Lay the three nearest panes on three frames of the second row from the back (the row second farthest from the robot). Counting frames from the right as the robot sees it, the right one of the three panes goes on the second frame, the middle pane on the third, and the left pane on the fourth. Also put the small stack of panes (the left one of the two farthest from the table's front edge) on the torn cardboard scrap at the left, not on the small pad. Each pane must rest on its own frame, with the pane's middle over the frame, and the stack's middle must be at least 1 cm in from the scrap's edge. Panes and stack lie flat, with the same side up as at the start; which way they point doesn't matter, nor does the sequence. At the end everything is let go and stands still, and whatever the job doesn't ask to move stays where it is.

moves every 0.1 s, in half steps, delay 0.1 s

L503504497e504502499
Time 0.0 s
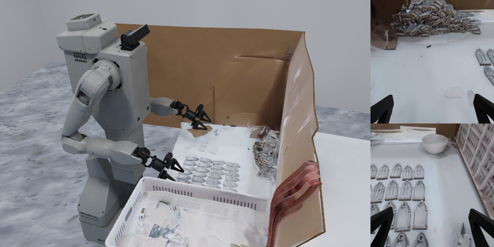C534 R493793558588536468465503406089e346782619 L536795675588538470467501406089e385782723

L507516491499496504500e512506492
L517530481499490509500e524514485
L523544468501488515500e539520479
L527552458502488518500e551522475
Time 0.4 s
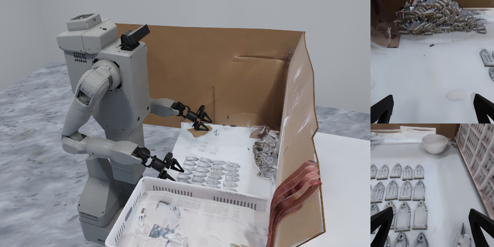C534 R493793558588536468465503406089e346782619 L538797674588541474471501404089e388784722

L533552456504488518500e558524473
L534552452506488517500e563524469
L529552449509490518500e563522469
L525546451511492517500e561518469
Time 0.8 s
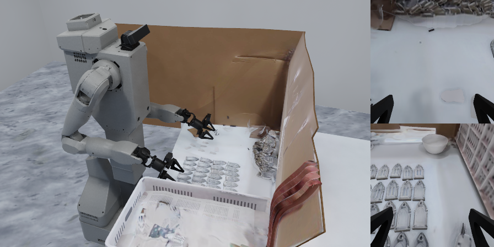C534 R493793558588536468465503406089e346782619 L544808666583553484480502402089e399788717

L522536456510492516500e558516471
L517528460510494511500e549512476
L512522468510498509500e537508480
L505514479506498506500e523504487
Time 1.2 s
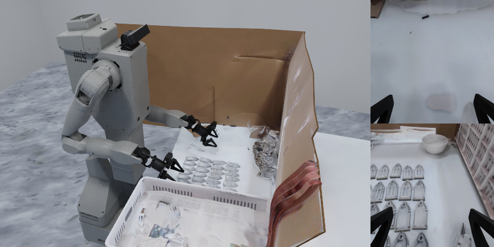C534 R493793558588536468465503406089e346782619 L548815658578562492485507401089e409791712

L500508489e509502495
L497504492
L494506494
L494506494
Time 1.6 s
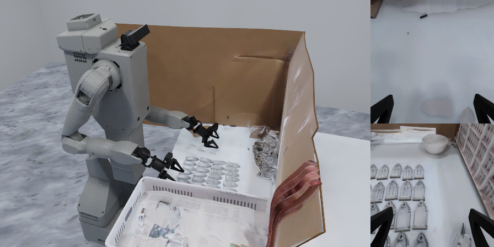C534 R493793558588536468465503406089e346782619 L550816657578563495486509401089e412791711

L494506494
L494506494
L494506494
L496504495
L497504497
hold
L497502499
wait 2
L497508499498500501495
L498514501498500501495
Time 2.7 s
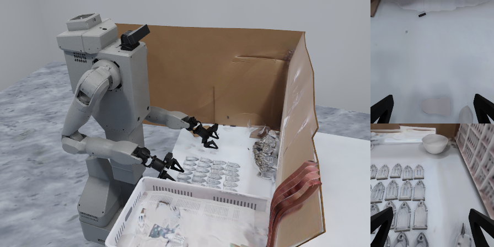C534 R493793558588536468465503406089e346782619 L550816657577563494485509402088e412791711

L497518503500500500492
L497518503500500500492
L498518505500500500492e506500521
L499518503500500500492e508500523
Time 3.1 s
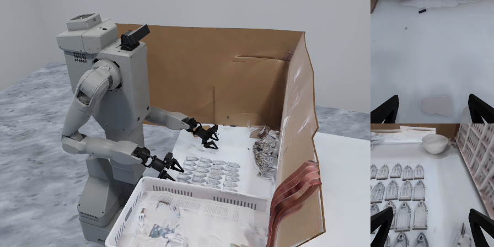C534 R493793558588536468465503406089e346782619 L549819657578563494486509401077e412791712

L499520504502502499492
L499522504502500499492
L501518502500500500494
L500514500
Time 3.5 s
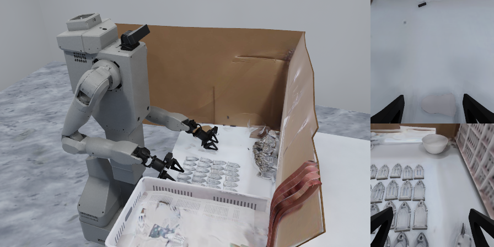C534 R493793558588536468465503406089e346782619 L549822658578563494485509401065e413791715

L500508500
L499508498
L499510498
L499510498e508500512
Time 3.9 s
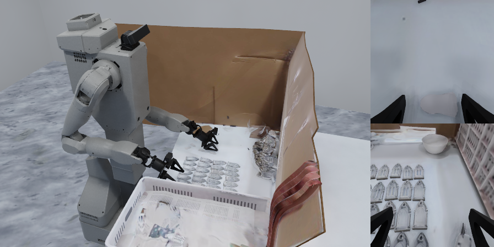C534 R493793558588536468465503406089e346782619 L549825658577563494485509401062e413791716

L499510498e509500514
L501510502
L501506502502500499495
L500504500503500501495
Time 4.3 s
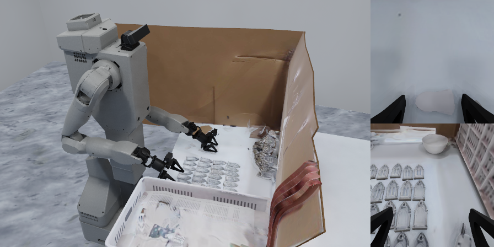C534 R493793558588536468465503406089e346782619 L549826657577563493485508402061e414791717

L501504502501500502492
L499504503501500502492
L499504503502500499492
L499504503502498499492
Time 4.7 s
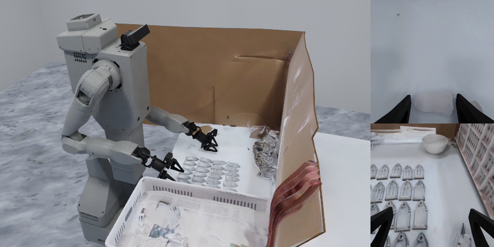C534 R493793558588536468465503406089e346782619 L549826657577563493484508402049e414791717

L501502502500498500492
L501502502501500502492
L501502502501500502492
L499502503502500499495
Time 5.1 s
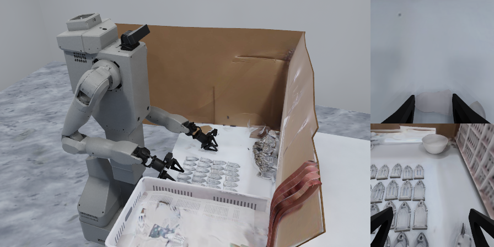C534 R493793558588536468465503406089e346782619 L549827657577563493485508402041e414791717

L498502501500500500495
L498486501500500500506
L500466500
L501452502
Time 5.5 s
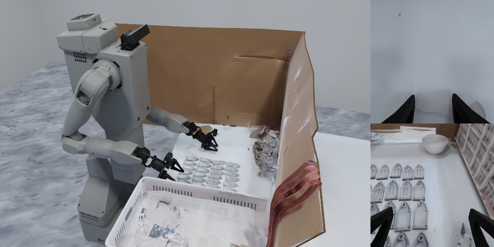C534 R493793558588536468465503406089e346782619 L549826658577564494484509402041e414791717

L502436499
L499460498
L499484496e506500506
Le507500508
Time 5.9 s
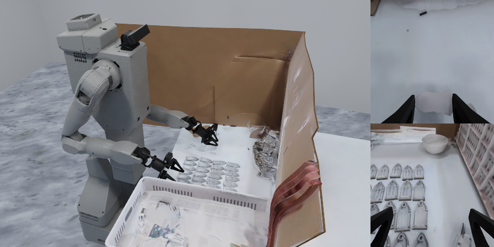C534 R493793558588536468465503406089e346782619 L549816658577563494485509402041e414791717

hold
hold
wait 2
L492498518500494500500
L481494535500488500500
